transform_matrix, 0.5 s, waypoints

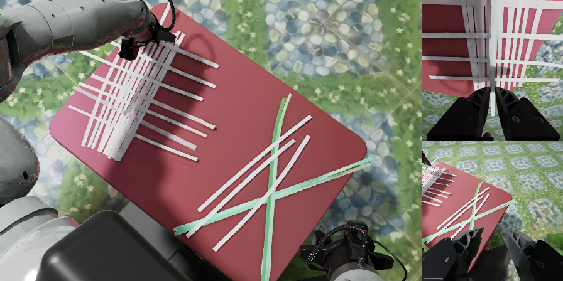R 297 -120 185, 47 33 -82, 57 -82 0, 39. L 397 459 56, 29 10 -95, -34 94 0, 7. Camera 98 1 1040, 20 18 -96, 68 -74 0
right matrix: 0.673 0.573 0.468 0.297 0.469 -0.819 0.330 -0.120 0.572 -0.002 -0.820 0.185; gripper: 0.039
left matrix: -0.894 -0.339 0.292 0.397 -0.323 0.941 0.102 0.459 -0.310 -0.003 -0.951 0.056; gripper: 0.007

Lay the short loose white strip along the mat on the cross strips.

right matrix: 0.673 0.572 0.469 0.297 0.468 -0.820 0.329 -0.120 0.573 -0.002 -0.819 0.185; gripper: 0.040
left matrix: -0.890 -0.350 0.291 0.401 -0.332 0.937 0.111 0.472 -0.312 0.002 -0.950 0.048; gripper: 0.000
